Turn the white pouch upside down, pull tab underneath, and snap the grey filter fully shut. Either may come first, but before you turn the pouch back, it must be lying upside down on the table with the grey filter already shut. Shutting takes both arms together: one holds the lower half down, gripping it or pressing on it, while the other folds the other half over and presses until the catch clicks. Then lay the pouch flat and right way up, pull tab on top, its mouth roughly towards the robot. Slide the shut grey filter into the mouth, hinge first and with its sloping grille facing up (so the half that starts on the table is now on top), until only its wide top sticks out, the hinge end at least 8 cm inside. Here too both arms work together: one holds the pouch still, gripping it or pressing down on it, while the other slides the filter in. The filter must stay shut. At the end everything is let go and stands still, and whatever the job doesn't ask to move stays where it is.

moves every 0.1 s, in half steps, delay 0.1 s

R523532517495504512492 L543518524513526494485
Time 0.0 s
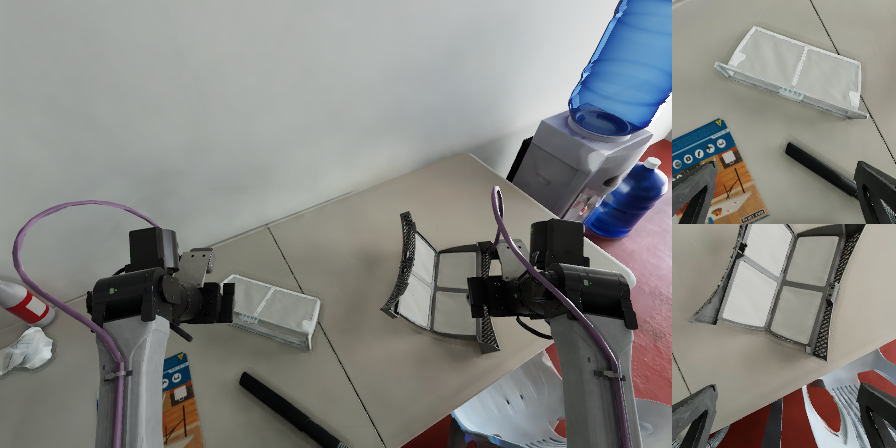C548 R571643334497588548600501505090 L435645330500590544600499502090

R546564536489506523492 L587536546525552489485
R564592553484508536487 L621564574528574480478
R562600566485504540491 L632572599532582476485
R553592568492500542487 L633568615538584474478
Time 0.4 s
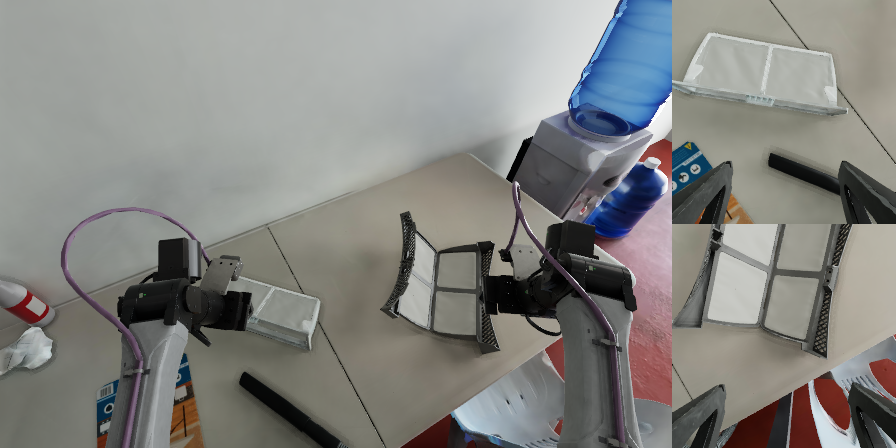C548 R580654337491591539599512496076 L447656334517588544597492479065

R550584568495500542491 L637566616543588473485
R552582566495500542487 L641556612547588471478
R554578569495502542491 L644548610550590469485
R556572571498502542487 L644548607550590469478
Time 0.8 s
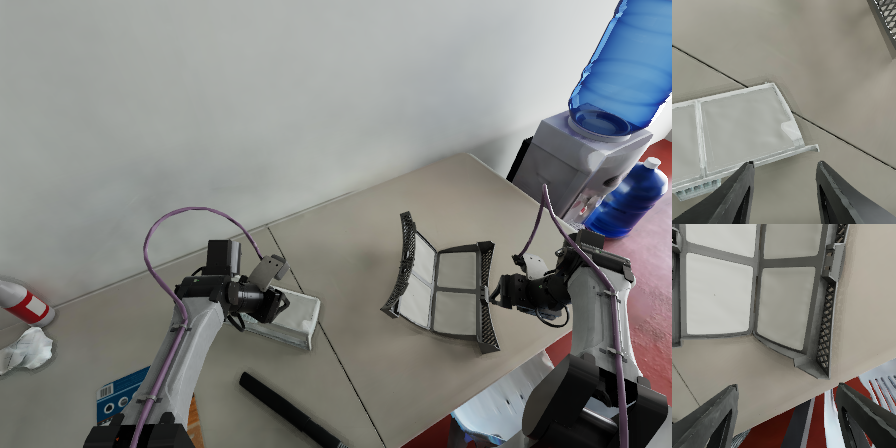C548 R591672346473591530594532488060 L467672348546579540579484440036

R556572568498504542491 L645550601548592467485
R548572559496504541489 L640544592548586467483
R541572552495504539493 L635530591550582466490
R519568534495502534494 L625522576544570468492
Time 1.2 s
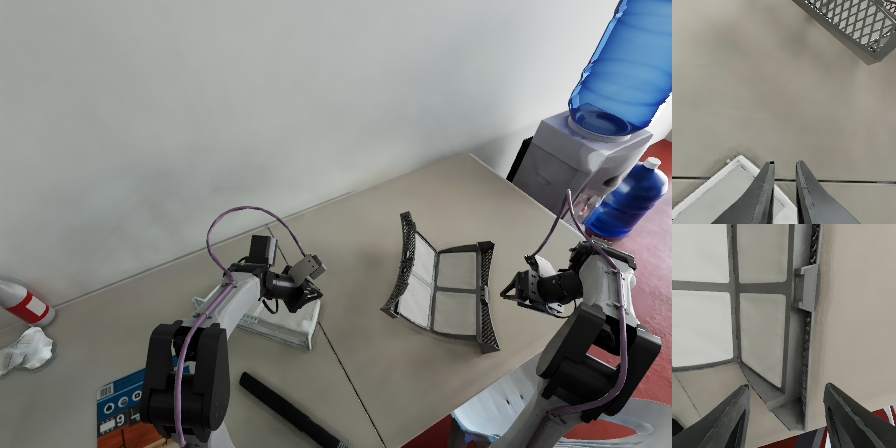C548 R603688357458586528586547482045 L488687362570567524545485412011

R504562523496502528500 L616524563537560472500
R487556509499500520500 L600526542528544477495
R484552509502498514500 L589530530519532480500
R481542509505498509500 L580532523514520482500
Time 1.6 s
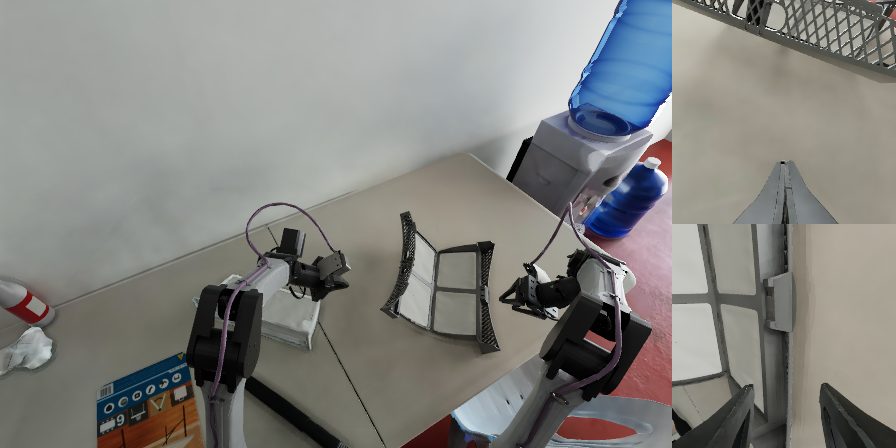C548 R606700361450583526581555478041 L504696371581557512519494402000

R478542506502498509500 L575534524511514485500
R480532505502500509500 L557520519508510488500
R481522506502500509500 L540504518506506489500
R481512506501500510500 L520490517505504490500
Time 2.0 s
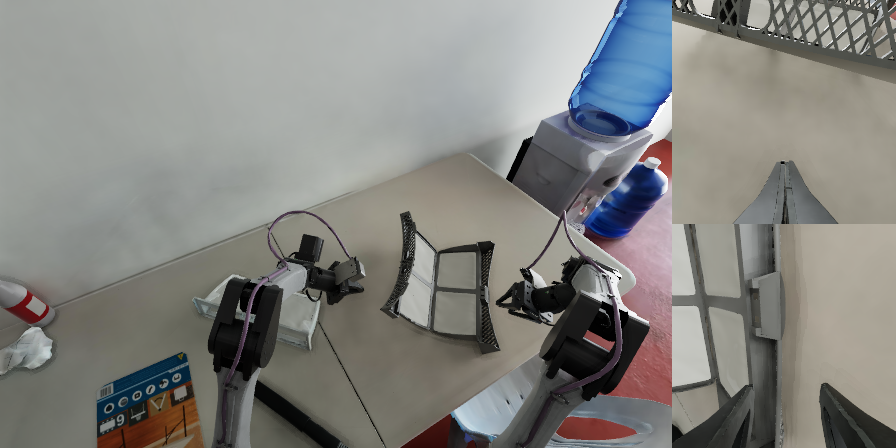C548 R606705361451583527581555479041 L514703373583554508512497401000

R481508506500500508500 L513484515505502490500
R480506505498500510500 L509488510503502492500
R480506502498500510500 L508492506500504492500
R479506500497498511500 L508494503499504493500
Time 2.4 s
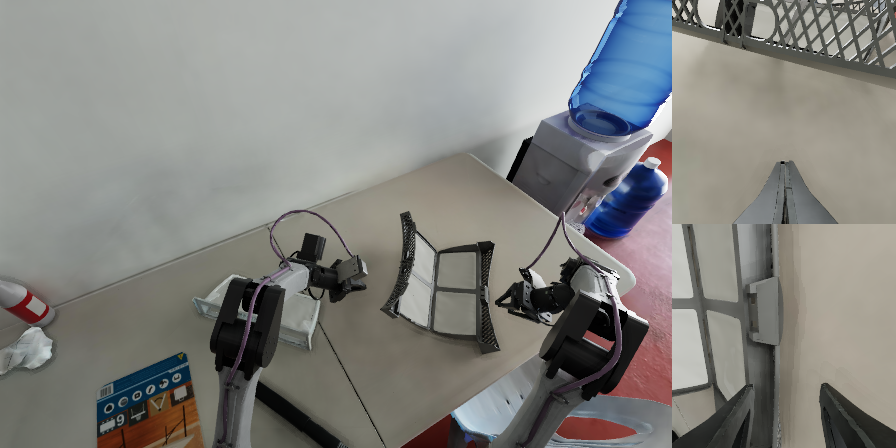C548 R606705361451583528581555480041 L515702374584553510512500401000

R480506499497500511500 L507494502499504493500
R480506499497500511500 L508496503499504493500
R480504499497500511500 L507496502499504493500
R480504499497500511500 L508496503499504493500
R480504499497498511500 L508496503499504493500
R480504499497498511500 L508496503499504493500
R480504499497500511500 L508496503497504494500
R480504499497500511500 L507496502497504494500
R480502499498500510500 L506496500497502494500
R480502499498500510500 L503498497
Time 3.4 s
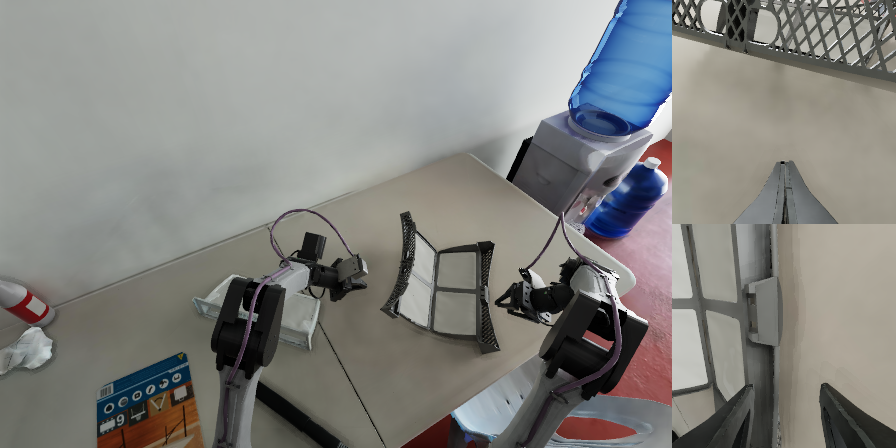C548 R606706361451583528581555480041 L516702375585552509511500401000

R480502499498500510500 L503498497
R480502499497498511500 L503498497
R480502499497498511500 L504498499
R482502498498500510500 L504500499
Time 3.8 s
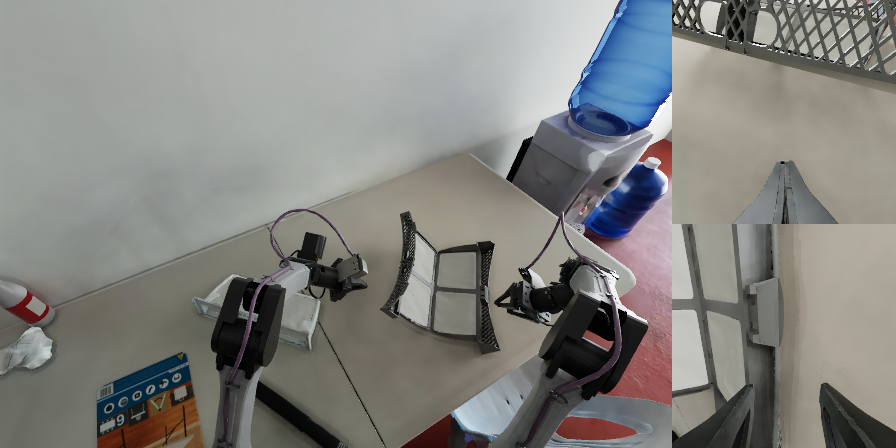C548 R605706362451582528581555480041 L516701375585552509511500401000

R485502498497500508500
R485502498497500508500
R485502498497500508500
R485502498497500508500
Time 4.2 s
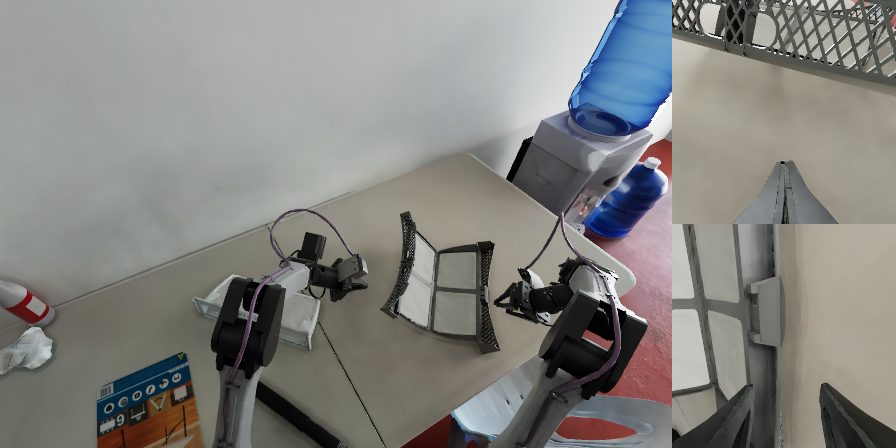C548 R605706362450582528580556480041 L516701375585551509511499401000

R485502498497500508500
R485502498497498508500
R487502498498498507500 L501496501
R492502497 L501494501
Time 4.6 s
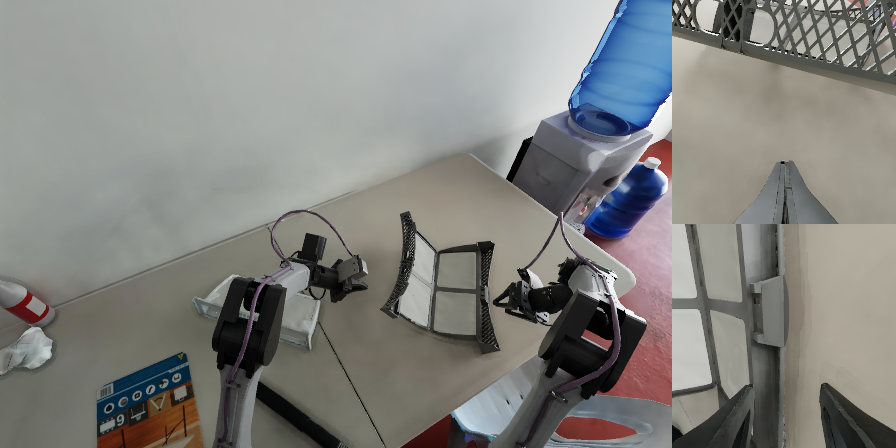C548 R604706362449581528580557479041 L516702374586551508510498401000

R496500498 L501496501
R496500498
R496500498
R496500498
R497500497
R497500497
hold
R494492500503500500500 L504498502
R493486501507500499500 L510498502
R489488502507500499500 L514500501
